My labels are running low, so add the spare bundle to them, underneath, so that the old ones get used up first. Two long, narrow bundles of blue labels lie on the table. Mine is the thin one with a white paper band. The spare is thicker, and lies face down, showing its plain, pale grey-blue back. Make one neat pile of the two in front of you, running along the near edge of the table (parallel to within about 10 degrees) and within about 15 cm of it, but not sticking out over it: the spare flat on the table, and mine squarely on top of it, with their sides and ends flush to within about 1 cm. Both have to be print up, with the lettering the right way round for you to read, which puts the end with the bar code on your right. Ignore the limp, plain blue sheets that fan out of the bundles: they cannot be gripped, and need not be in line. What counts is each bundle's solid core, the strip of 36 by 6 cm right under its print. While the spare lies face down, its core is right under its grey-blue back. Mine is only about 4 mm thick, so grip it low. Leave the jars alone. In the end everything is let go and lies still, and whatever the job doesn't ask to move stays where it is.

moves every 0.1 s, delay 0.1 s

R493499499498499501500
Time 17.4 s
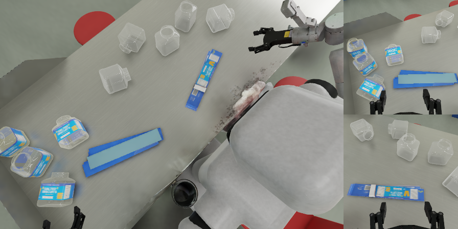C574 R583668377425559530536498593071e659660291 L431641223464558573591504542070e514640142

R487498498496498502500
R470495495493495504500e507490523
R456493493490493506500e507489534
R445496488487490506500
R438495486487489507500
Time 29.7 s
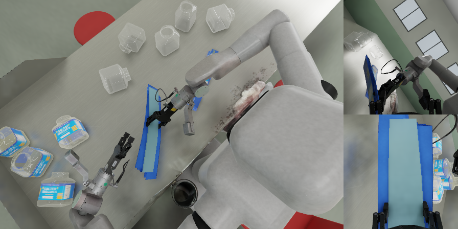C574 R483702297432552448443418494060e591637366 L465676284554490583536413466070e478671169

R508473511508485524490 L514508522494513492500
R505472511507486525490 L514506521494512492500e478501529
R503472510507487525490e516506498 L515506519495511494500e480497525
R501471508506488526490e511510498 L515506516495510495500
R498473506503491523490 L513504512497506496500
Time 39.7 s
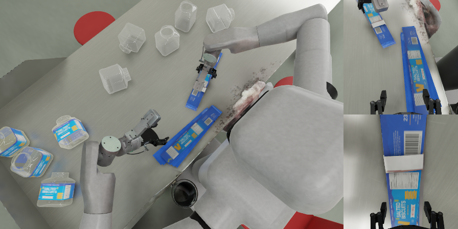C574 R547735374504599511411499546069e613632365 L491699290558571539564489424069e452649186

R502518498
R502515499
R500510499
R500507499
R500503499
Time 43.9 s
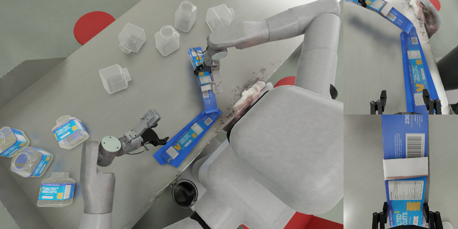C574 R541715365497599512404501472061e616624364 L491699290558571539564489424069e452649186

R486489474500467499490
R486491470500467499490
R487493468500467499490
R487496465500466499490
R488498463500466499490
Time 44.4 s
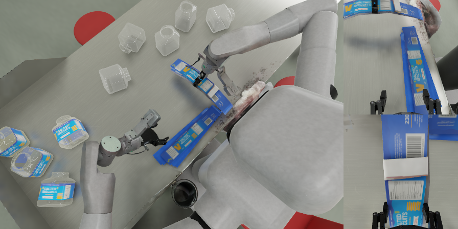C574 R535711351493599510437503422061e611622365 L491699290558571539564489424069e452649186

R489501460499466499490
R489502458499466498490
R490505455499467498490
R489506453499466499490
R491509450498466500490
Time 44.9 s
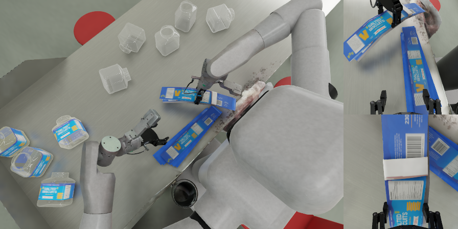C574 R531713331491599505492504400061e600623367 L491699290558571539564489424069e452649186

R492510448498466500490
R494513445497466499490
R493515444497466500490
R493520443497467500490
R495523442496468500490
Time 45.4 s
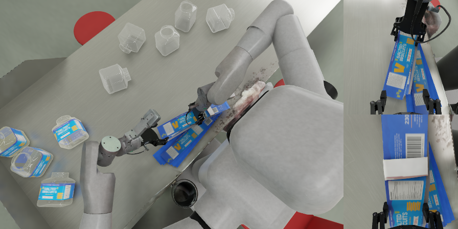C574 R527719307489599497550503413061e583630366 L491699290558571539564489424069e452649186

R498530458497478500490e464516490
R500537475498489500490e472508491
R501534491500495499490
R501528496
R502518497e488496496
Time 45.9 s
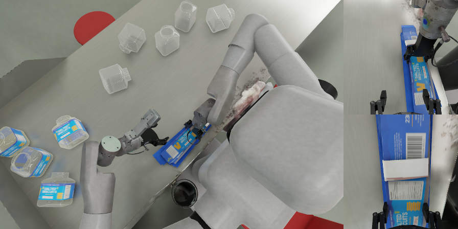C574 R526735296490599493567501426061e571637362 L491699290558571539564489424069e452649186

R502511497e487489497
R499503500
hold
hold
hold
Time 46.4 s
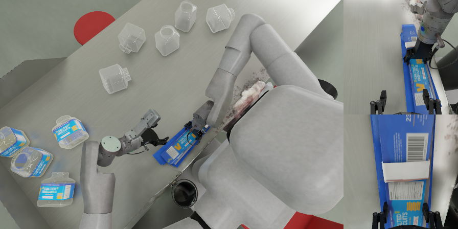C574 R526737296491599492567500426061e567635361 L491699290558571539564489424069e452649186

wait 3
R500500500499500500514
R500500500500500500510
R500500501500501500507
hold
hold
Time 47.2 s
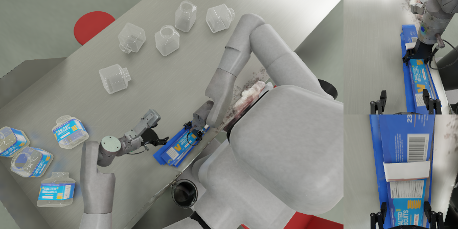C574 R526737295491599492567500426069e567635361 L491699290558571539564489424069e452649186

hold
hold
R500495500
R500490500
R499476502
R498465504500501502500e501465503
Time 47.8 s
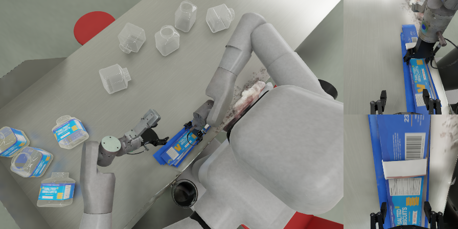C574 R527733295492599491567498426069e569632362 L491699290558571539564489424069e452649186

R487461516499506504500e512459506
R479463529498511505500
R476468529496512502500
R479472524496511499500
R484480517498507499500e503476498
